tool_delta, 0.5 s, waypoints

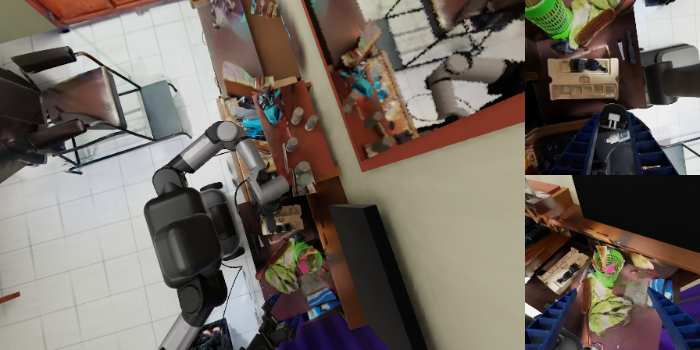R 97 1022 -417, 59 60 55, 68 0 -73, 102. L 9 1112 -43, -5 94 -33, -98 -11 -16, 38. Camera 1360, -1 99 12, 100 1 0

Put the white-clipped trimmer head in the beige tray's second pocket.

L494489502508469520462
